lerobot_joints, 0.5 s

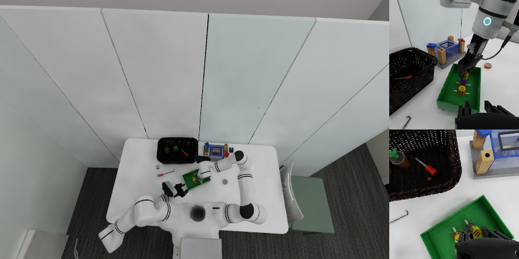R joints 89 99 11 91 -116 57 114, 295 -18 82, 24 6 -97, -7 -99 -8, 20. L joints 24 -86 -37 -117 -32 13 201, 202 77 112, 52 -60 -61, -76 -66 0, 29. Camera -141 22 1462, 50 1 -86, 3 -100 1
{"right_j1.pos": 88.8, "right_j2.pos": 99.0, "right_j3.pos": 10.7, "right_j4.pos": 91.3, "right_j5.pos": -115.8, "right_j6.pos": 56.9, "right_j7.pos": 114.2, "right_grip.pos": 32, "left_j1.pos": 23.8, "left_j2.pos": -86.2, "left_j3.pos": -37.0, "left_j4.pos": -117.2, "left_j5.pos": -32.0, "left_j6.pos": 13.4, "left_j7.pos": 200.9, "left_grip.pos": 47}

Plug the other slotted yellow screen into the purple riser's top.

{"right_j1.pos": 92.7, "right_j2.pos": 102.7, "right_j3.pos": 13.6, "right_j4.pos": 77.3, "right_j5.pos": -99.4, "right_j6.pos": 59.5, "right_j7.pos": 98.5, "right_grip.pos": 0, "left_j1.pos": 23.8, "left_j2.pos": -86.2, "left_j3.pos": -37.0, "left_j4.pos": -117.2, "left_j5.pos": -32.0, "left_j6.pos": 13.4, "left_j7.pos": 200.9, "left_grip.pos": 46}
